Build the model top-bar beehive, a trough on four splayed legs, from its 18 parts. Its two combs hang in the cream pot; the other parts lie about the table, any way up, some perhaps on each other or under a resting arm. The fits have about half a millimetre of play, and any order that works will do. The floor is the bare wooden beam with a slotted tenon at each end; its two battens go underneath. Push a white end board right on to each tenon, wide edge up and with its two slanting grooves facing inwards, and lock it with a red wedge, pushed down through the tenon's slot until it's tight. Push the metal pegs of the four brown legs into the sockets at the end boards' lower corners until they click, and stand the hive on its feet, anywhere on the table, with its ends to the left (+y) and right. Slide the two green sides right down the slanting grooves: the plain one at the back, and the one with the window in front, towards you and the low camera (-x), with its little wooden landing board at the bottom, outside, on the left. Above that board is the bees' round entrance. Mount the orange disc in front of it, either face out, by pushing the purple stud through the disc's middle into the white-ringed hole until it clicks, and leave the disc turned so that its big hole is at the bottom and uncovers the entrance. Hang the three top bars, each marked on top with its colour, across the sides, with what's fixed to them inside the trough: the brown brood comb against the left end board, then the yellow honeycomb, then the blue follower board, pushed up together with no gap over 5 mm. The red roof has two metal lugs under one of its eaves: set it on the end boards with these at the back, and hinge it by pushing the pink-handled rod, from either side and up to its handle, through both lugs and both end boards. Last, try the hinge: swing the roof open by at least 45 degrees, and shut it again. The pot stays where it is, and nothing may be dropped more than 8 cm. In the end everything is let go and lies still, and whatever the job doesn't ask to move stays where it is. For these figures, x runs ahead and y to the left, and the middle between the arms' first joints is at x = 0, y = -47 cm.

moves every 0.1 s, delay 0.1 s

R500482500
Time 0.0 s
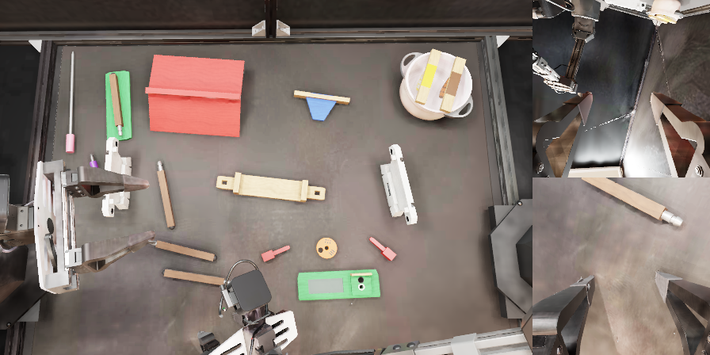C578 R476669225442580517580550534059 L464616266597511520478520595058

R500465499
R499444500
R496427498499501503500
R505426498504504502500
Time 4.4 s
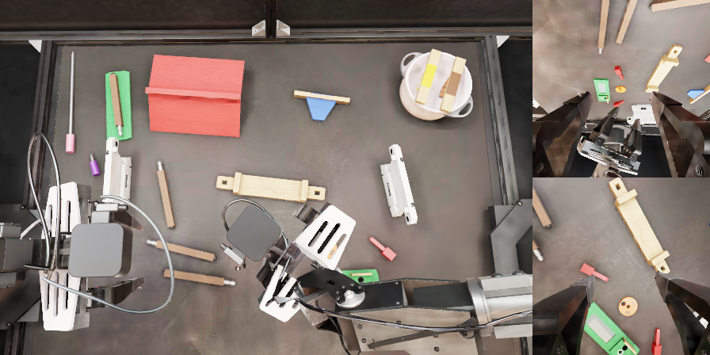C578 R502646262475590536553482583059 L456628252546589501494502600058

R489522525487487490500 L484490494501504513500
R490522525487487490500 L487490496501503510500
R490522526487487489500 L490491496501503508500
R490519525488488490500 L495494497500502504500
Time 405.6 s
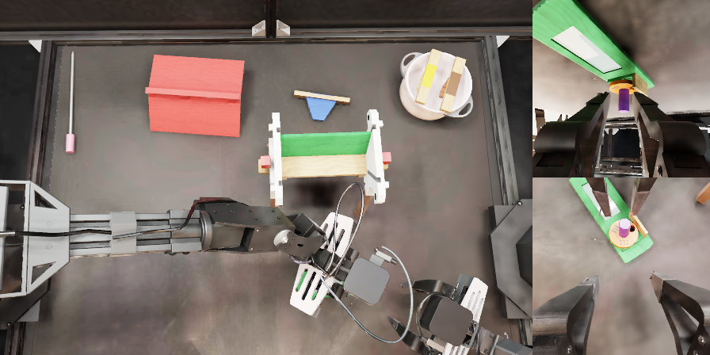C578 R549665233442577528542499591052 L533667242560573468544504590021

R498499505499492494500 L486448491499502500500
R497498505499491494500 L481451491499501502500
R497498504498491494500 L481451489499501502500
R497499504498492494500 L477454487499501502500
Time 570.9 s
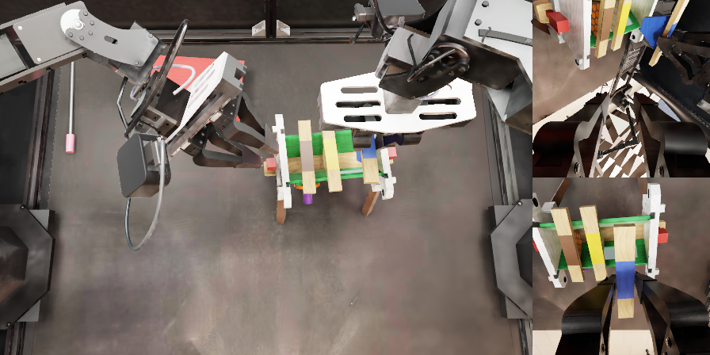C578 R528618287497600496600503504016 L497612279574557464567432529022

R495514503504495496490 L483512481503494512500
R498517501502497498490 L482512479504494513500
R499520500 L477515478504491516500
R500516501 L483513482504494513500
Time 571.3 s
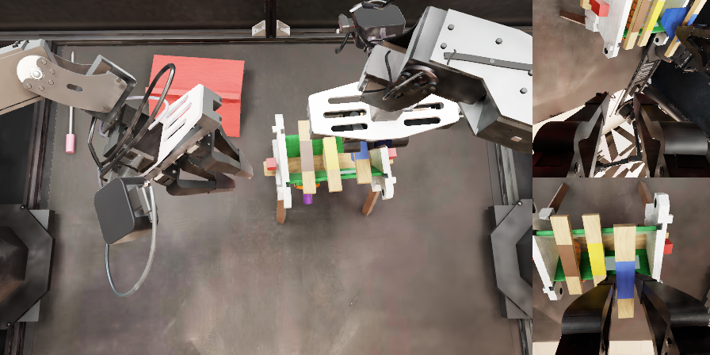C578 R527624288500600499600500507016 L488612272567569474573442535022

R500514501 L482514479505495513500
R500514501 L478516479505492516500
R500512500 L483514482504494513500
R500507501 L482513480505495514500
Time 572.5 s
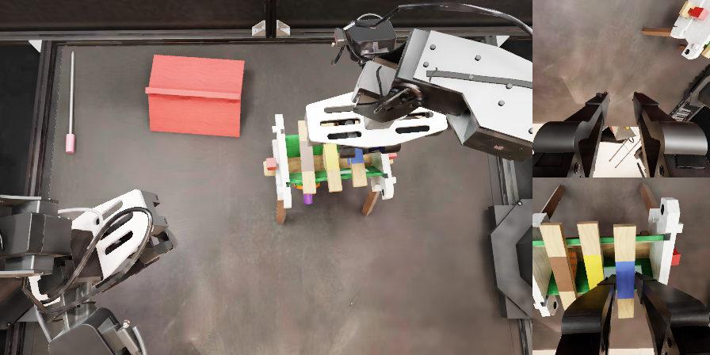C578 R527629288500600499600500508016 L468616254541591495581466548022

L497508492503498506500
L498508492502499506500
L501507495502499505500
L501507496502499505500
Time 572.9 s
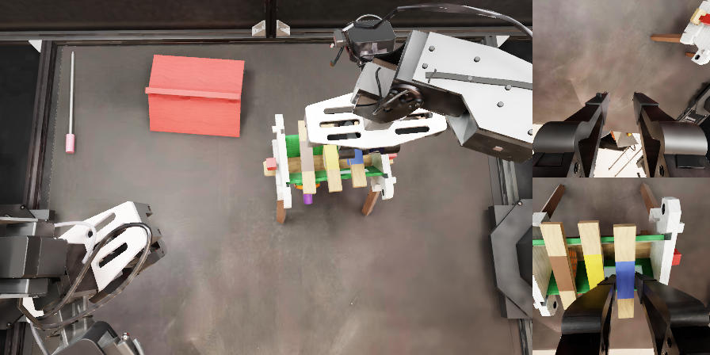C578 R527629288500600499600500508016 L465617251535594498581470550022

L501506494502499504500
L501506493502499504500
L502505494502500504500
L504506496502501503500
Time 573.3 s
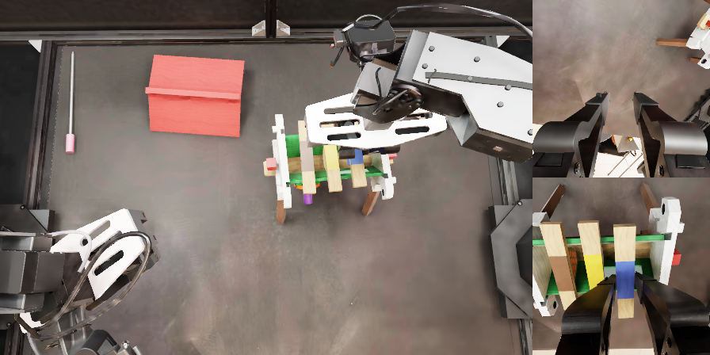C578 R527629288500600499600500508016 L463617250532595500581473552022

L507504498
L507505498
L507505499
L507505499
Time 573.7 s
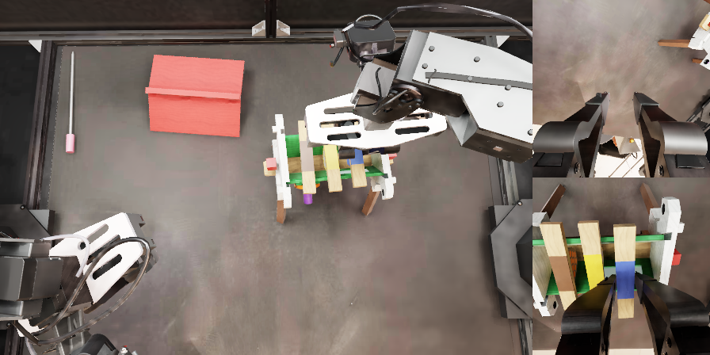C578 R527629288500600499600500508016 L463617250532595500581473552022

L506505499
L504505499
L503502499
hold
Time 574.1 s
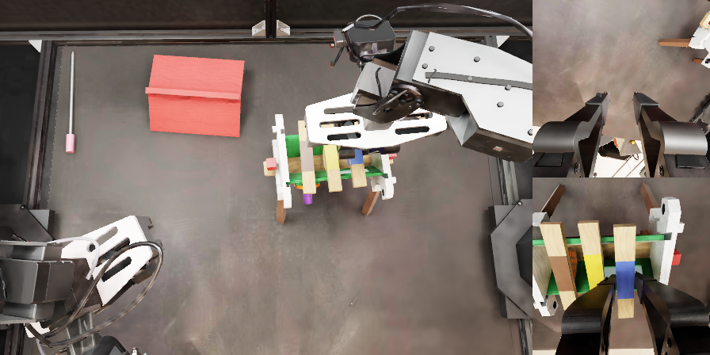C578 R527629288500600499600500508016 L465618249531595501582473551022

hold
hold
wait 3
R501503500
R500506500
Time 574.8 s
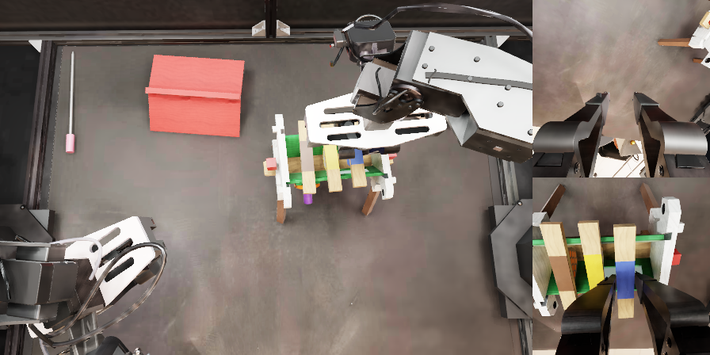C578 R527629288500600499600500508016 L465618249531595501582473551022

R500508500500500499490
R500508500
R501508500
R500507500
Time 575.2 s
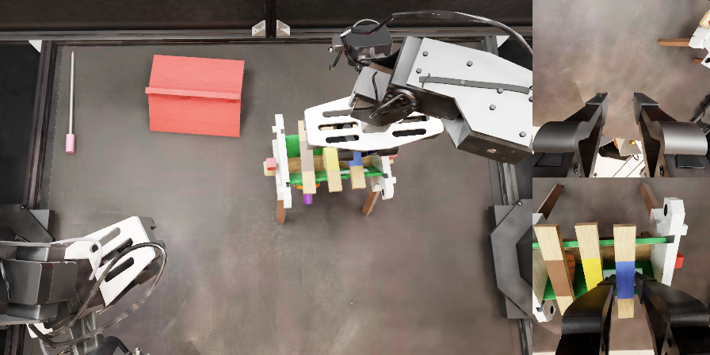C578 R527631287501600499600499508016 L465618249531595501582473551022

R500505501
R500504501
R500503500
R501502501
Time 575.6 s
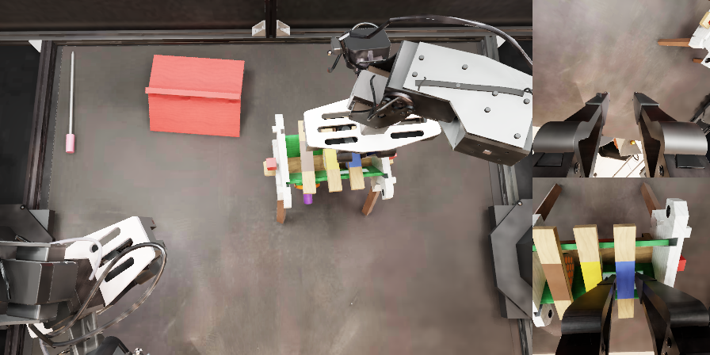C578 R527633287501600499600499508016 L465618249531595501582473551022

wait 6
R500501500501500500514
R500501500501500500508
R500500500500500500505
hold
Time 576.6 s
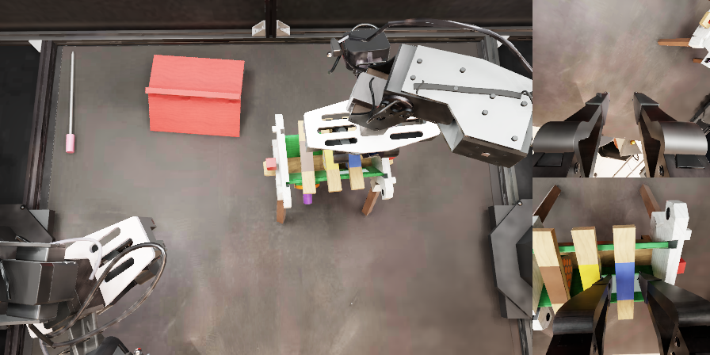C578 R527633288501600500600499508024 L465618249531595501582473551022

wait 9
R500488500
R500477500
R499479501
R499488500
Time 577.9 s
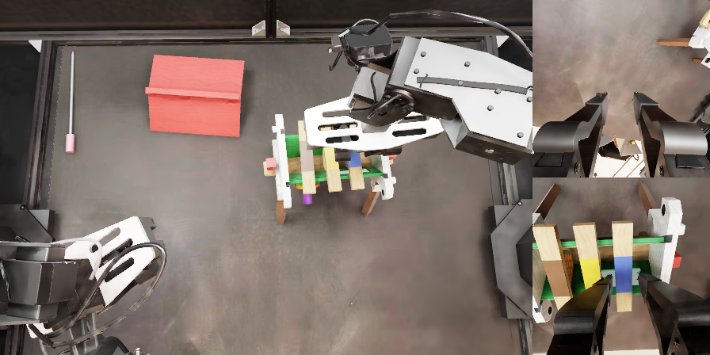C578 R527630287502600499600498508024 L465618249531595501582473551022

R503494500
R507496501
R510497501
R509498501
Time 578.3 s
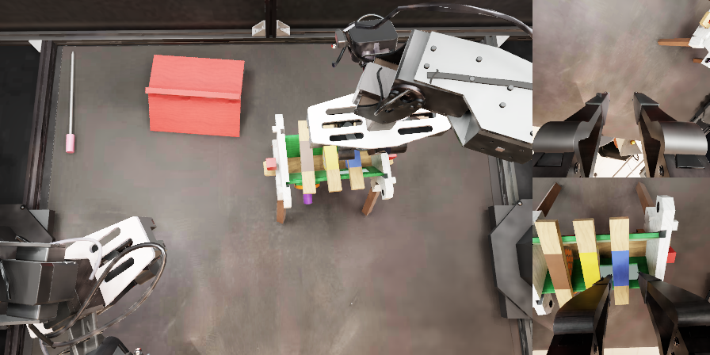C578 R528628287502600499600498509024 L465618249531595501582473551022

R509500502501501501476
R509501502501501501476
R510502503501501501489
R509502503
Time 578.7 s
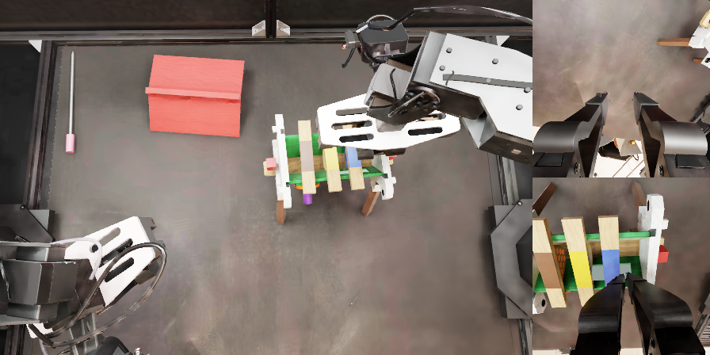C578 R531628287501600500600499508000 L465618249531595501582473551022

R506500503
R505500502
R503500502
R503500502
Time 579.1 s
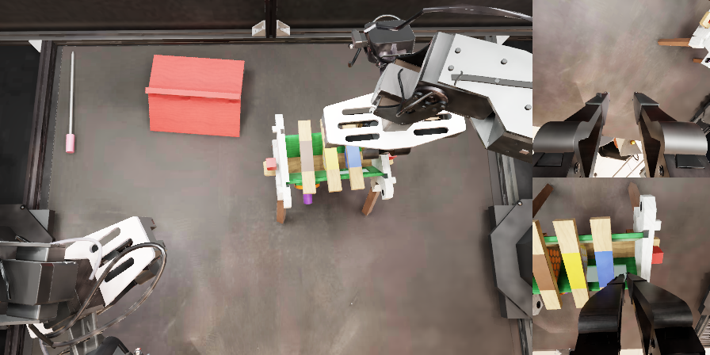C578 R532629287501600500600499508000 L465618249531595501582473551022

R502500503
R502500502
R502500501
R502500501
hold
